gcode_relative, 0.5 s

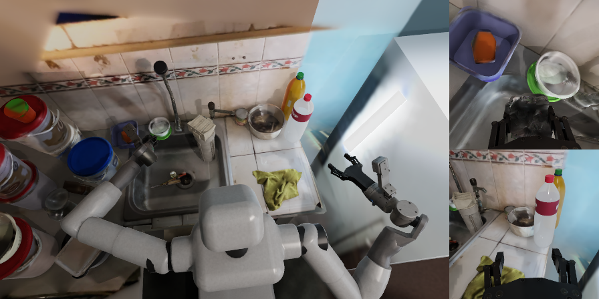R 262 -423 477, 89 40 -24, 41 -91 1, 72. L 566 356 264, 70 17 -69, 49 -82 29, 53. Camera -101 22 1325, 48 -3 -88, -11 -99 -2

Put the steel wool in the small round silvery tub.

T2 G91 G1 X41.9 Y-1.8 Z6.6 A4.1 B1.1 C-2.7 S49.6
